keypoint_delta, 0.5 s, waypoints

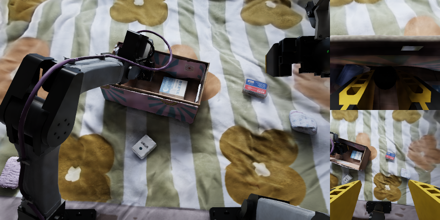R 281 358 289, 1 88 48, 100 -2 3, 93. L -54 653 495, 19 77 60, 96 -3 -27, 34. Camera 704, 3 89 45, 100 -3 0

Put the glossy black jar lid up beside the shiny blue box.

R500500500 L497504496499502496510502495
